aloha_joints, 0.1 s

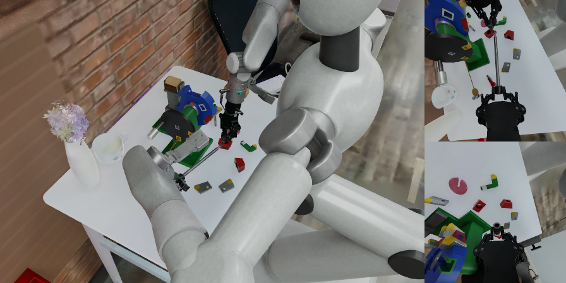R joints 105 33 -125 -122 -55 -38 28, 277 -38 117, 5 25 -97, -84 53 9, 20. L joints -45 75 66 -114 -13 5 -53, 323 183 117, 9 -54 -84, -93 25 -26, 22. Camera -76 710 983, 32 -60 -73, -88 -47 0
[-0.777, 1.310, 1.154, -1.997, -0.225, 0.095, -0.931, 0.32, 1.834, 0.578, -2.187, -2.137, -0.964, -0.658, 0.487, 0.28]

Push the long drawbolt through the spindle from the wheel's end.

[-0.777, 1.310, 1.154, -1.997, -0.225, 0.095, -0.931, 0.00, 1.834, 0.560, -2.184, -2.143, -1.052, -0.685, 0.433, 0.00]
